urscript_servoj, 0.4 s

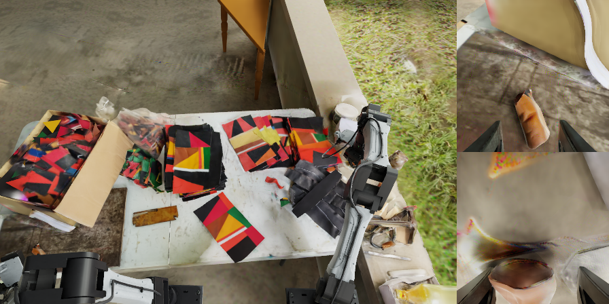R joints -19 150 142 -77 11 -59, 483 -428 39, 2 -20 -98, 63 -76 17, 59. L joints 100 108 57 -11 60 58, 81 626 82, 82 38 -43, 42 -91 1, 40. Camera -122 45 970, 56 1 -83, 2 -100 0
servoj([-0.3322, 2.6150, 2.4707, -1.3370, 0.1858, -1.0211]) # right
rq_move(101) # right
servoj([1.7368, 1.8853, 0.9973, -0.1939, 1.0538, 1.0068]) # left
rq_move(150) # left

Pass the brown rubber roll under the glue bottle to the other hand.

servoj([-0.3959, 2.5793, 2.3732, -1.2761, -0.0221, -1.1077]) # right
rq_move(100) # right
